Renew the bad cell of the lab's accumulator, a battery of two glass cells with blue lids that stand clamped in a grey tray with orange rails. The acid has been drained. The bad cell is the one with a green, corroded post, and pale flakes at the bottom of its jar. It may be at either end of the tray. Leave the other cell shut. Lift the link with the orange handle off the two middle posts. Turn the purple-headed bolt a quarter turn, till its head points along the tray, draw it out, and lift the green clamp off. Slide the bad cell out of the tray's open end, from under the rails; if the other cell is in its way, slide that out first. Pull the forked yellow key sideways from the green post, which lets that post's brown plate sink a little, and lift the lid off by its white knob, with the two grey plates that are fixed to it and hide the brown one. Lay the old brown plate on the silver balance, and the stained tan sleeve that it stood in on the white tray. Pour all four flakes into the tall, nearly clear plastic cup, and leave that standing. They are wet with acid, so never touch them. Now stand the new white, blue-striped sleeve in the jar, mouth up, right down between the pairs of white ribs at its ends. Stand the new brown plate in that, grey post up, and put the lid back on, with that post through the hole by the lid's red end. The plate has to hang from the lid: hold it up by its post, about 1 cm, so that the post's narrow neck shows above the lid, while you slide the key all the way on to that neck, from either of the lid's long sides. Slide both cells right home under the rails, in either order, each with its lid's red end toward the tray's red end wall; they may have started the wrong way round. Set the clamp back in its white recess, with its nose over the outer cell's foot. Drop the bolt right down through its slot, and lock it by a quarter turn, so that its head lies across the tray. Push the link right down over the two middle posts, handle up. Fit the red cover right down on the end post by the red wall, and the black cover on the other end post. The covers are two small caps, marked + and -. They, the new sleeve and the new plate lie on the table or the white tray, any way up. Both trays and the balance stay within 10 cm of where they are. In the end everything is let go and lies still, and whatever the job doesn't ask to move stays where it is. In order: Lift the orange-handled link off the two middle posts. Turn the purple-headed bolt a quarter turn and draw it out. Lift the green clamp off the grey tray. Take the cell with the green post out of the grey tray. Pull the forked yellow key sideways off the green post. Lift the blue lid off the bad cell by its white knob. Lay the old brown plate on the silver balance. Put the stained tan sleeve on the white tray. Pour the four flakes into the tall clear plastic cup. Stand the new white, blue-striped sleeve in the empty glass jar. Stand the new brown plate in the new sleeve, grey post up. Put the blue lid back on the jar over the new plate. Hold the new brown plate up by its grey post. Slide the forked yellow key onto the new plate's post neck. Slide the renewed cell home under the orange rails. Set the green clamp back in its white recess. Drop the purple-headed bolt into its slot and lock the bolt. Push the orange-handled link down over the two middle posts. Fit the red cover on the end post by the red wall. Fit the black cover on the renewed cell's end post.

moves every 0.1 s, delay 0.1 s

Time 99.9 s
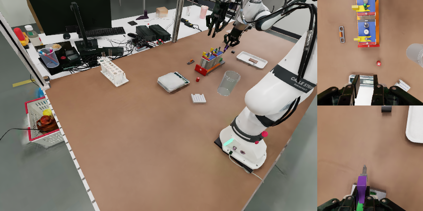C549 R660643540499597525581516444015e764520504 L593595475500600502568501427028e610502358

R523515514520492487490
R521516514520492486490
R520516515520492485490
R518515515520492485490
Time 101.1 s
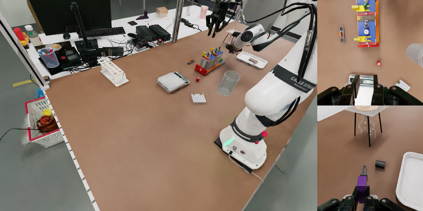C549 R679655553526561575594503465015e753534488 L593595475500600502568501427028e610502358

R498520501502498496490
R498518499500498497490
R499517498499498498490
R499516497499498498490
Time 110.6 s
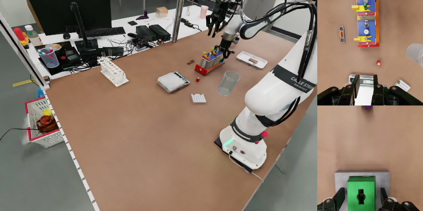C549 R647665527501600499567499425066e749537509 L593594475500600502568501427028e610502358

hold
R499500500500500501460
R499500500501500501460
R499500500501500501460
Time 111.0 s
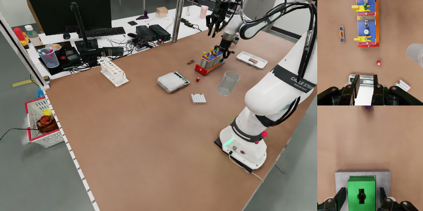C549 R647665527501600499567499425054e749537509 L593594475500600502568501427028e610502358

R499500500501499501460
R499500500501499501460
R499500500501499501460
R499500500501499501460
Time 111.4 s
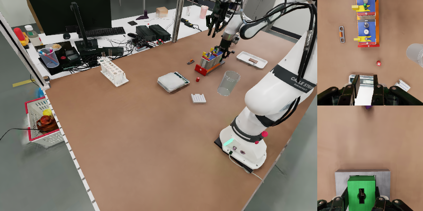C549 R647665527501600499567499425045e749537509 L593594475500600502568501427028e610502358

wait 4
R500496501
R500492501
R503484505
R507476508
R506470520
R505465532
R499468544
R495476548
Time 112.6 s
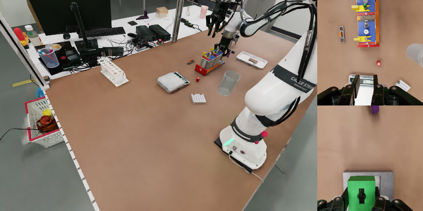C549 R646659534499600499567500426045e750536511 L593595475500600502568501427028e610502358

R490484545
R484492542
R478499541501500498490
R475503540
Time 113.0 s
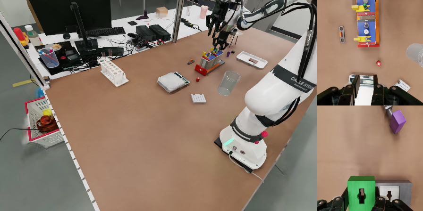C549 R643656547499600499567500426045e749539517 L593595475500600502568501427028e610502358

R480503529
R481508525
R484511520
R485511519
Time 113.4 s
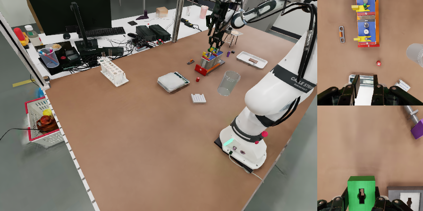C549 R638659556499600499566500425045e745547521 L593595475500600502568501427028e610502358

R489508514
R492508509
R495508505
R497507502
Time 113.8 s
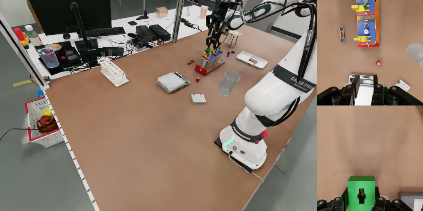C549 R635663560499600499566500425045e743552523 L593595475500600502568501427028e610502358

R498506501
R499505502
R499504502
R499504502
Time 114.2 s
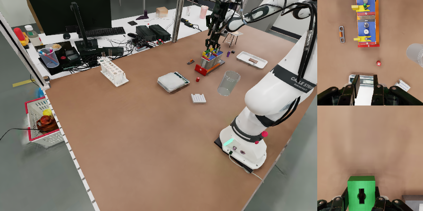C549 R635666560499600499567500425045e742555524 L593595475500600502568501427028e610502358

R499504502
R498501502
R498498502
R498497502
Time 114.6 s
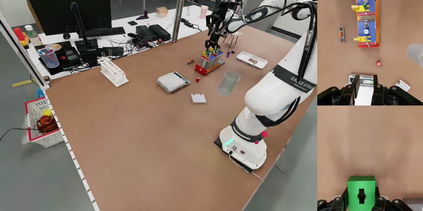C549 R635668560500600499567499425045e742557524 L593595475500600502568501427028e610502358

R499497502
R499497502
R499497501
R499497501
R499497501
R499497501
R499497501
R499497501
R500498501
R501498501
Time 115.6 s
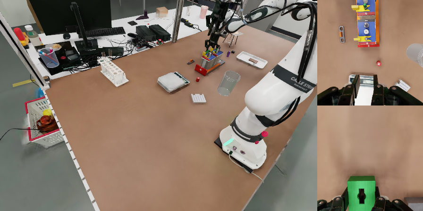C549 R634668560499600499567500425045e742557524 L593595475500600502568501427028e610502358

hold
hold
hold
hold
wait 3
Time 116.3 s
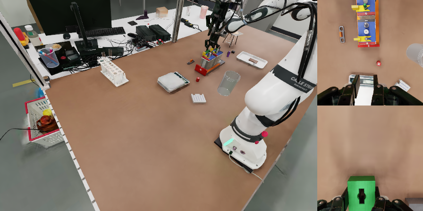C549 R634668560500600500567500426045e742557523 L593595475500600502568501427028e610502358

hold
hold
hold
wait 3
R500500500500501500521
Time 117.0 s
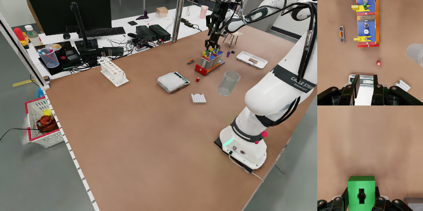C549 R635668560500600500567500426045e742557523 L593595475500600502568501427028e610502358

R500500500500501500521
R500500500500501500521
R500500500500501500515
R501502499499501500506
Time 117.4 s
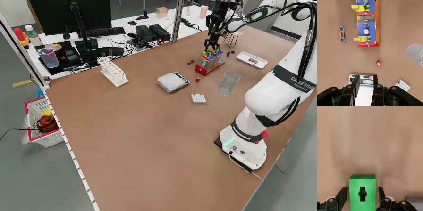C549 R634667560500600500567500426066e742557523 L593595475500600502568501427028e610502358

R502502499
R502502500
R502502500
R502502500
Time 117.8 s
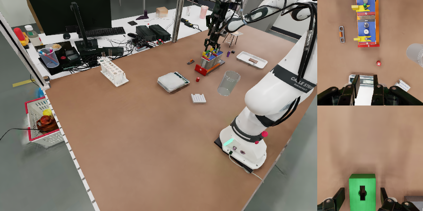C549 R634667560500600499567500425066e742557523 L593595475500600502568501427028e610502358

R502502500
R502502500
R502502501
R502493501 L508507508500500500540
R502483500 L516513516500500500540
R504472501500499499500 L524521525500500500540
R507463501 L528527533500500500540
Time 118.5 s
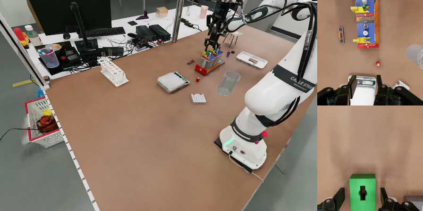C549 R634665560500600499567500425066e742556523 L597596476500600502568502427048e610503360

R509462502500498500500 L527528536500500499540
R518461504500495500500 L527527539500500499531
R527463506500493499500 L527527542500500499522
R535464507500491499500 L527526543500500499514
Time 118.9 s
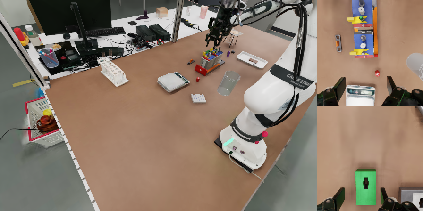C549 R635654561499600499568500427066e745549523 L605604483499600501568502426084e609506367

R541463508501490499500 L528526543501500499505
R546463508501489499500 L528526543
R548463508501488499500 L528526542
R541472505502489499500 L521520535
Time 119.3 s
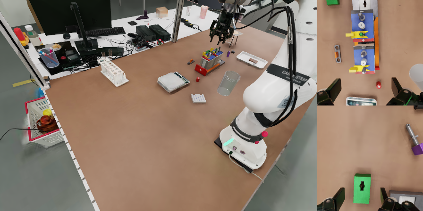C549 R643644564499600498574499432066e750539523 L614611491498600502567502426088e608510376

R541473506502489499500 L520520535
R542472506502488499500 L521520537
R544470508502487500500 L524523539
R538474507502489500500 L520519534
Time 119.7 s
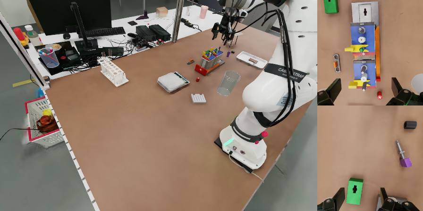C549 R651637566500600498579499438066e756530523 L619616497498600502567502426088e609514382

R539472507502489500500 L519523532
R541471507503488500500 L517525531
R544469508503487499500 L516528531
R538474506502490499500 L513523527
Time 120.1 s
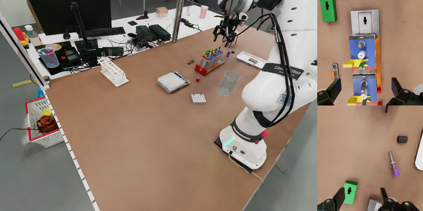C549 R659629569499600498584499445066e764523522 L626622502498600501567502426088e609518389

R540473506502489499500 L509523524
R541472507502488499500 L506522521
R544469508503487499500 L504523520
R538475507503490499500 L503519517
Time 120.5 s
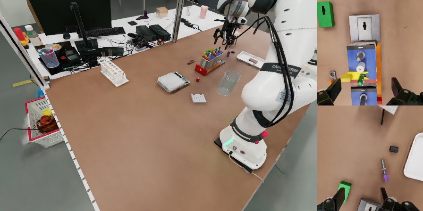C549 R669619571500600497589499454066e772516522 L629629506499600501567502426088e610523394

R539473507503489500500 L501513515
R540472507502488499500 L500507513
R544470509502487499500 L499503513
R537475508503490499500 L499502512
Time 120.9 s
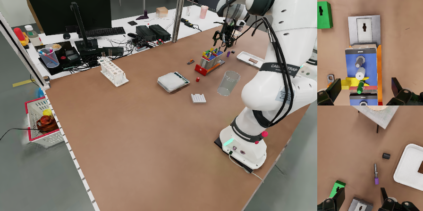C549 R678611574500600497592499462066e780511520 L630632507499600501567501426088e610525396

R538474508503489500500 L499502511
R537476507503489499500 L499503510
R536477507503489499500 L499504510
R534479508503490499500 L499504510
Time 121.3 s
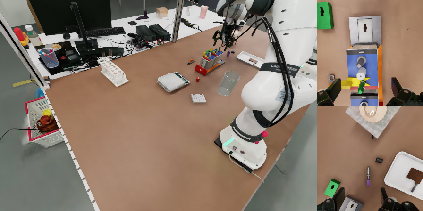C549 R686603576499600497595499469066e787507519 L630631507499600501567502426088e610525396

R527485506503492499500 L499504510
R524488505503493499500 L499504510
R521491505503494499500 L499504510
R519492505504494499500 L499503509
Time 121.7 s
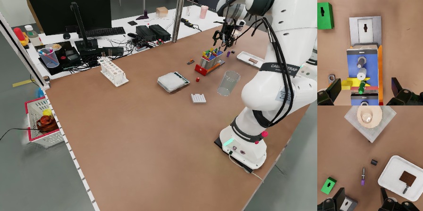C549 R691598577499600496597500474066e792505518 L630632508499600502567502426088e610525397

R518493505504494499500 L500503507
R518493505503494499500 L500501504
R517493505503495499500 L500500503
R517493506503495499500
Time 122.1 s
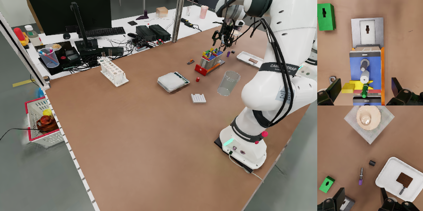C549 R693596577499600497597500477066e794504517 L630633510500600502568502426088e609527398

R517493506503495499500
R515495505503496499500
R512498504504496499500
R511499503504497499500
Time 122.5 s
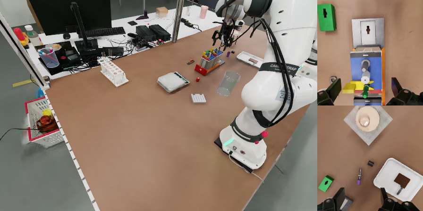C549 R695594578499600496598500478066e796504517 L629632510500600502568502427088e609527398

R510500503504497498500
R509500503503497499500
R508500503503497499500
R508500503503497499500
R508500503503497499500
R508500503503497499500
R508500503503497499500
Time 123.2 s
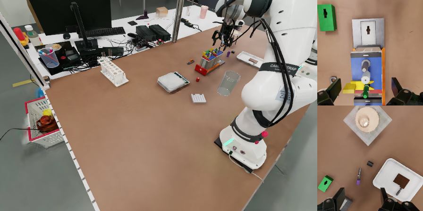C549 R696595578499600497598500479066e796503517 L629632510500600502568502427088e609527398

R507500502503498499500
R505500501
hold
hold
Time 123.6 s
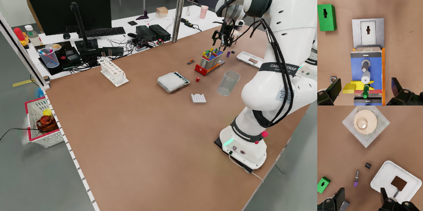C549 R698594578501600499598499481066e797503516 L629632510500600502568502427088e609527398

hold
R498501501
R498501501
R497500501
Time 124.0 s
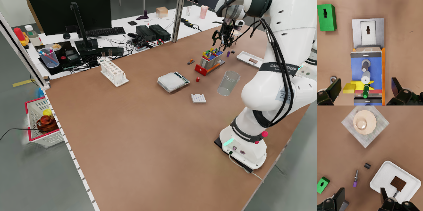C549 R698595578501600499598499481066e798503516 L630632510500600502568502426088e609527398

R497500501
R497500501
R497500501
R497500501
R498500501
R498500501
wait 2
L500506500
L501513501
L501521502
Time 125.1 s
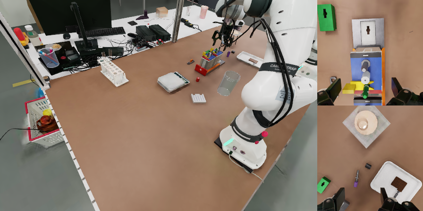C549 R697594578500600499598500481066e797503516 L629633510500600502568502426088e609527398

L502527504
L502528505
L502527505
L502521505
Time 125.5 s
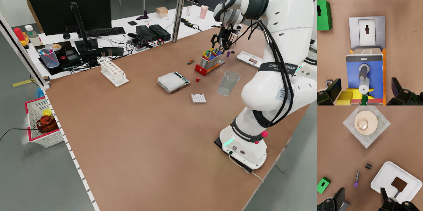C549 R697595578500600500598500481066e797503516 L630641510500600501568501426088e609530401

L501516505
L500511504
L500508504
L499504503
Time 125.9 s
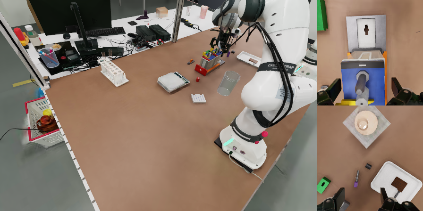C549 R697595578500600500598500481066e798503516 L630646510500600501568500426088e609532402

L499502503
L499500503
L499500503
L499500502501500500460
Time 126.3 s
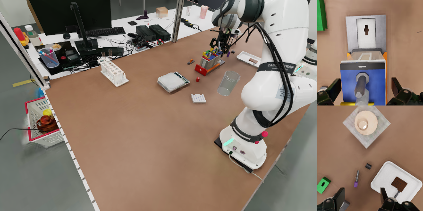C549 R697595578500600500598500481066e798503516 L630646511500600501568500426088e609533403

L499500502501500500460
L499501502501500500460
L499501502501500500460
L500501501500500500460
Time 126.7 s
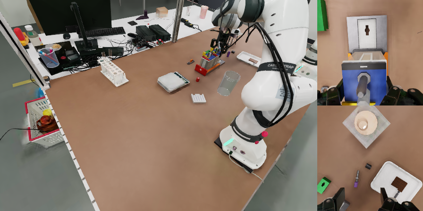C549 R697595578500600500598500481066e798503516 L630646511500600501568501426067e609533403

L500501501500500500460
L500501501500500500460
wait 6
L501500502
L503500504
L506499507
L508499509
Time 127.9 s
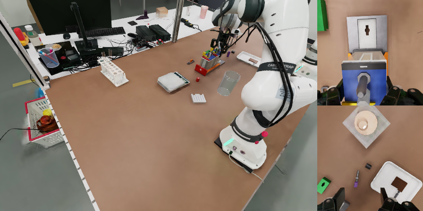C549 R697595578500600500598500481066e798503516 L630646511500600501568501426067e609533403

L511499511
L512499512
L513499513
L513499513
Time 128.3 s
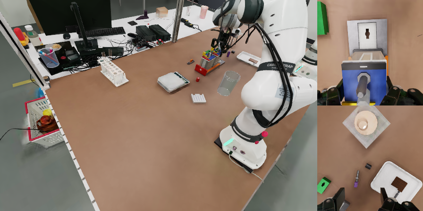C549 R697595578500600500598500481066e798503516 L632646513500600501567501426067e610535404

L513499513
L513499513
L513499513
L513499513
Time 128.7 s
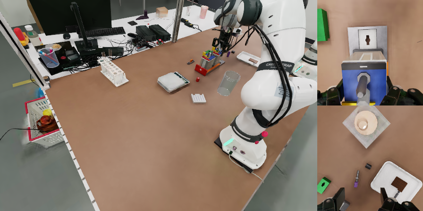C549 R697595578500600500598500481066e798503516 L636646516500600501568501426067e612538406

L513499513
L513499513
L513499512
L513499512
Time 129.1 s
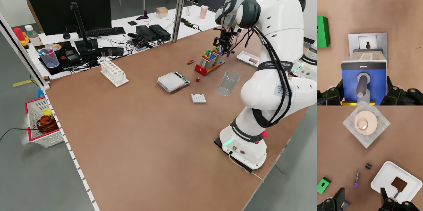C549 R697595578500600500598500481066e798503516 L639646519500600501568501426067e613541408

L512499512
L512499512
L512499512
L512499512
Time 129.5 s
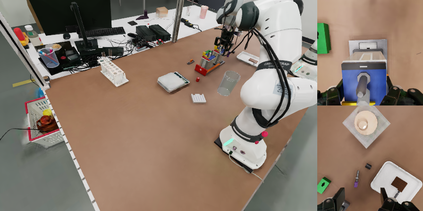C549 R697595578500600500598500481066e798503516 L642646522501600501568501426067e615544410

L512499512
L512499512
L512499512
L512499512
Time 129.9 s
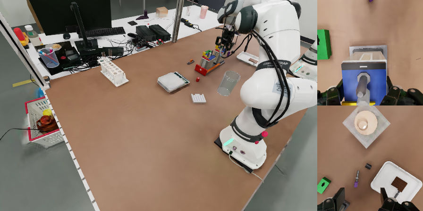C549 R697595578500600500598500481066e798503516 L645646524500600501568501426067e617548412

L512499512
L512499513
L513497513
L513495513
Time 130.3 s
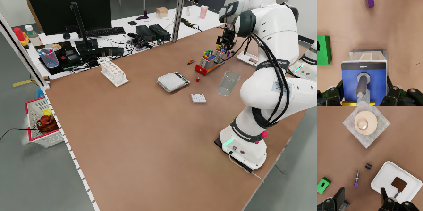C549 R697595578500600500598500481066e798503516 L647646527500600501568501426067e620552413

L514487514
L515479515
L517471507501502500490
L518464499501504500490
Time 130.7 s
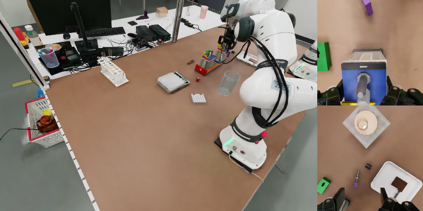C549 R697595578500600500598500481066e798503516 L651646529500600501567500426067e622557415

L517464483501507500490
L516466468501510501490
L512469459500512501490
L510473450500514501490
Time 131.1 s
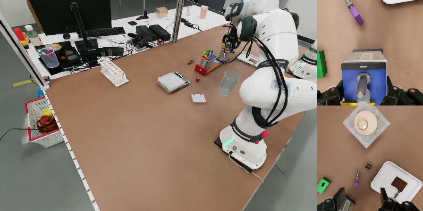C549 R697595578500600500598500481066e798503516 L659643525501600501563500422067e624553413

L507475444501515501490
L505477441501515501490
L500478449501513501490
L500479447501513502490
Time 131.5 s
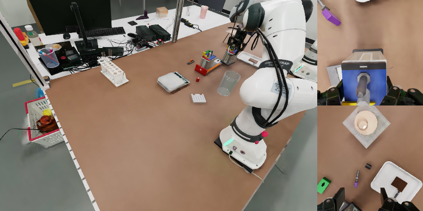C549 R697595578500600500598500481066e798503516 L665642513501600500554499416067e623541407

L502479447502514501490
L505480444503515501490
L502479452503512501490
L502479451503513502490
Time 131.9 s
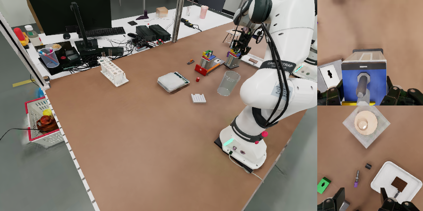C549 R697595578500600500598500481066e798503516 L668643501502600499544498410067e621532401

L502479450503514502490
L504479447503515501490
L501479455503512501490
L501483454503512501490
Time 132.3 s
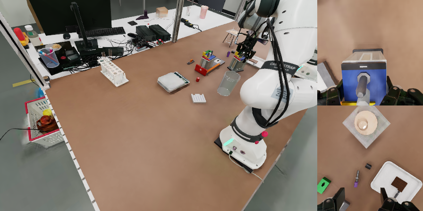C549 R697595578500600500598500481066e798503516 L672643489501600499534498406067e621525396

L501486454503512501490
L501488457503512501490
L499494463503510501490
L497498472503508501490
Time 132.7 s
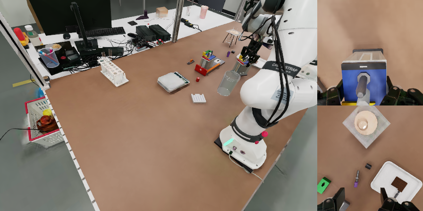C549 R697595578500600500598500481066e798503516 L675645478501600498525498403067e621521391

L495499479504507500490
L493499487504506501490
L492497492504505501490
L492494496504504501490
